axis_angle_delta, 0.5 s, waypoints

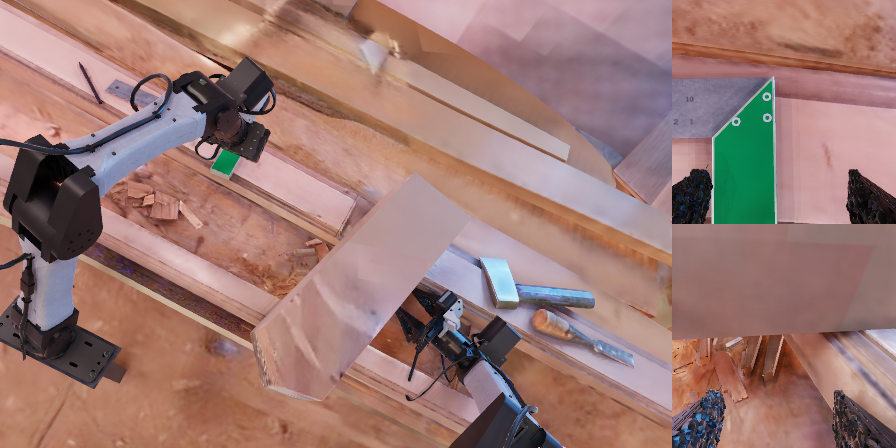R 354 -238 98, 38 90 -22, 92 -40 -3, 55. L 464 202 150, 41 -7 -91, 6 -99 10, 68. Camera -1 -4 932, 46 -4 -89, 41 -88 25

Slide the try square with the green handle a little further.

right position: 0.0 -0.4 0.3; rotation: 0.04 0.91 -0.40 1.5; gripper: 5.6
left position: -1.2 1.7 -0.7; rotation: 0.56 0.64 0.53 4.8; gripper: 6.8
